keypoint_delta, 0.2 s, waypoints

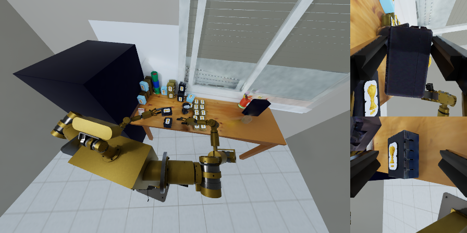R 53 921 612, -70 58 42, 62 78 -6, 76. L -151 876 735, 90 5 43, 11 -99 -12, 56. Camera 1031, 0 80 59, 100 0 0

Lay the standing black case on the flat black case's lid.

R500500500497497500503504500 L496523462496536505511456484
